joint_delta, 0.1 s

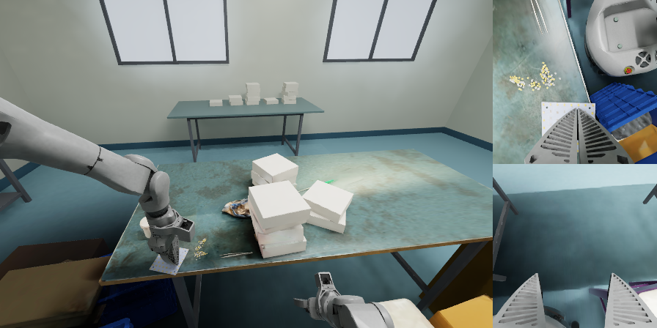R joints -67 0 0 -102 -1 -55 1, 438 -224 -193, 50 1 -87, 1 -100 0, 119. L joints -63 43 151 -104 -37 24 -38, 466 275 18, 0 0 -100, -98 20 0, 0. Base. Camera 44 27 655, 86 0 -50, 0 -100 0

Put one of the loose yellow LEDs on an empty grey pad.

R500500500500500500500501 L499501501498502499499500 B500500500
